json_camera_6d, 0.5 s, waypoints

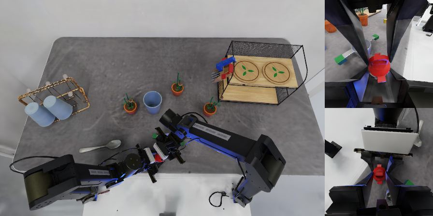R -6 194 806, -46 66 59, -56 -73 39, 31. L -11 218 854, 75 -12 65, 45 81 -37, 44. Camera 887, -1 -41 -91
{"right": {"position": [-0.006, 0.194, 0.806], "rotation": [-0.692, 0.152, -0.706, -0.556, -0.735, 0.388], "gripper": 0.031}, "left": {"position": [-0.011, 0.218, 0.854], "rotation": [0.487, -0.571, -0.661, 0.449, 0.813, -0.370], "gripper": 0.044}}

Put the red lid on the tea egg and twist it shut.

{"right": {"position": [-0.005, 0.198, 0.819], "rotation": [-0.696, 0.160, -0.700, -0.554, -0.739, 0.382], "gripper": 0.000}, "left": {"position": [-0.011, 0.218, 0.854], "rotation": [0.487, -0.572, -0.660, 0.450, 0.812, -0.371], "gripper": 0.000}}
